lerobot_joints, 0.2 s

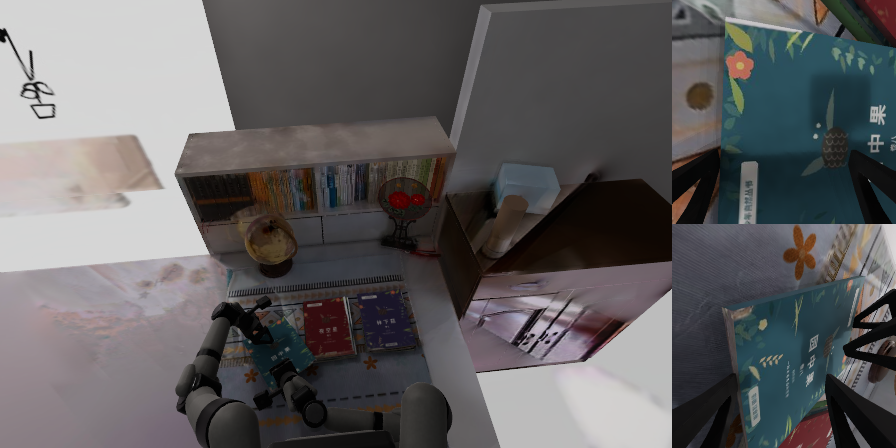R joints -7 18 -76 -113 -87 46 -54, 344 152 69, 55 36 -75, 65 38 66, 62. L joints -34 28 -27 -61 -4 35 -78, 507 221 34, -8 -54 -83, -76 -50 41, 90. Camera -113 -13 1204, 70 -4 -71, -8 -100 -3
{"right_j1.pos": -7.2, "right_j2.pos": 18.4, "right_j3.pos": -76.0, "right_j4.pos": -113.2, "right_j5.pos": -86.9, "right_j6.pos": 46.2, "right_j7.pos": -54.1, "right_grip.pos": 69, "left_j1.pos": -33.9, "left_j2.pos": 28.0, "left_j3.pos": -26.8, "left_j4.pos": -61.0, "left_j5.pos": -4.0, "left_j6.pos": 35.4, "left_j7.pos": -77.5, "left_grip.pos": 100}

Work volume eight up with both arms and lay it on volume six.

{"right_j1.pos": -3.3, "right_j2.pos": 22.0, "right_j3.pos": -77.1, "right_j4.pos": -113.4, "right_j5.pos": -89.1, "right_j6.pos": 46.7, "right_j7.pos": -43.7, "right_grip.pos": 68, "left_j1.pos": -35.0, "left_j2.pos": 26.8, "left_j3.pos": -26.5, "left_j4.pos": -59.3, "left_j5.pos": -4.5, "left_j6.pos": 35.1, "left_j7.pos": -78.5, "left_grip.pos": 99}
